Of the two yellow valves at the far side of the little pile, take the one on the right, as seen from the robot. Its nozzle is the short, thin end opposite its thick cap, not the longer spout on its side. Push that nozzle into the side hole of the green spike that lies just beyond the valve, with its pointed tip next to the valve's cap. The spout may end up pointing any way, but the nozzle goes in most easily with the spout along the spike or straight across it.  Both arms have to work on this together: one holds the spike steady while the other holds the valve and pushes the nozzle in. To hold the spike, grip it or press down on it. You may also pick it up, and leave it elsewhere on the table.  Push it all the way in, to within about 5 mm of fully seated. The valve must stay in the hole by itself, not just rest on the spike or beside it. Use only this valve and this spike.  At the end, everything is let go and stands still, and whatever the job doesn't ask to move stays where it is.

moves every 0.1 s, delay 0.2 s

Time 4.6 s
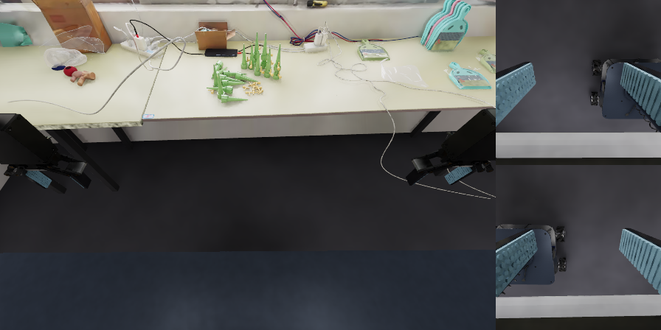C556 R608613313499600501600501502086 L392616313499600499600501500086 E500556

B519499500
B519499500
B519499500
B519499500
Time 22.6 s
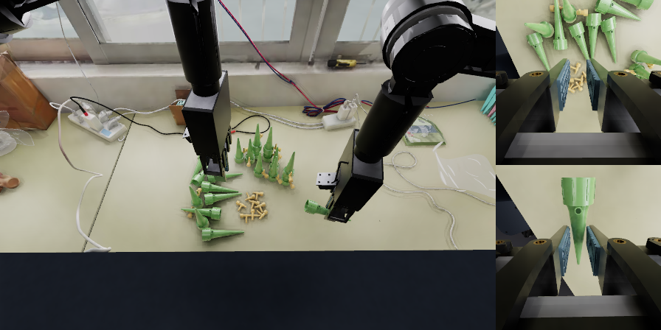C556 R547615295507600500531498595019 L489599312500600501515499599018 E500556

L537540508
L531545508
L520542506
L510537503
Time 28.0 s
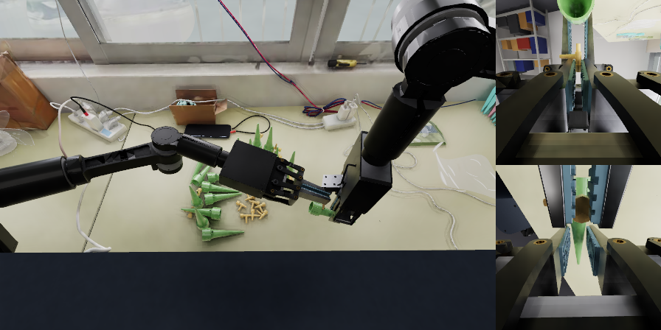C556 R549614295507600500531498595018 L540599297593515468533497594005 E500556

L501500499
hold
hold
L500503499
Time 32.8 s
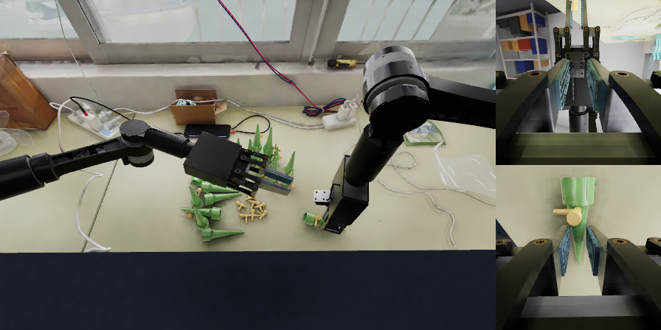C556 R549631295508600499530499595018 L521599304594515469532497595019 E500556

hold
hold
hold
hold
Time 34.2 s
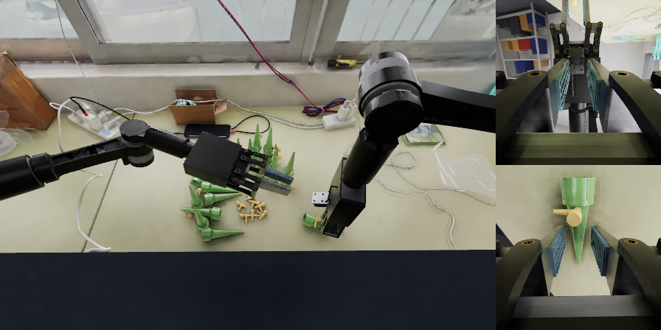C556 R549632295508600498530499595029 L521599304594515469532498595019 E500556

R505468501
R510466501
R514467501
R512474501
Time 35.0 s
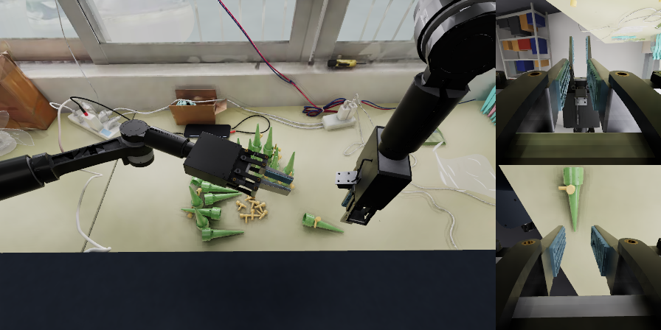C556 R555612295508600498531499595029 L521599304594515469532498595019 E500556

hold
hold
hold
hold
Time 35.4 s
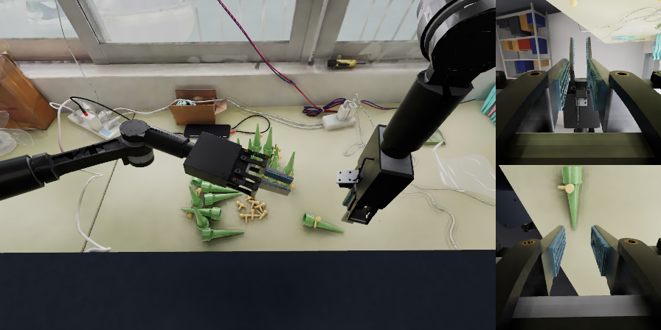C556 R555612295508600498531499595029 L521599304594515469532498595019 E500556

hold
hold
hold
hold
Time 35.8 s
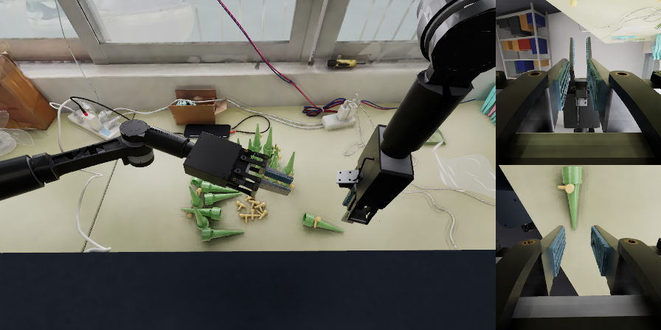C556 R555612295508600498531499595029 L521599304594515469532498595019 E500556

hold
hold
hold
hold
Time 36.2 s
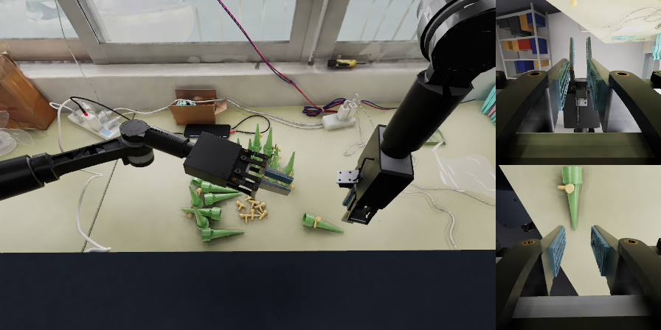C556 R555612295508600498531499595029 L521599304594515469532498595019 E500556

done
